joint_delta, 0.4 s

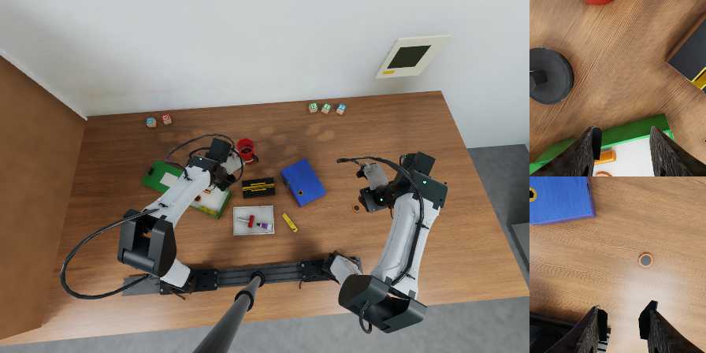R joints -34 74 71 -79 -9 -46, 207 -355 215, 20 5 -98, 21 -98 0, 35. L joints -23 103 72 -44 -4 30, 357 109 92, 24 -5 -97, -77 -62 -16, 41. Camera 55 -27 896, 34 -2 -94, -8 -100 -1

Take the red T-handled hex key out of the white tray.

R500500500500500500501 L421441446445493647501
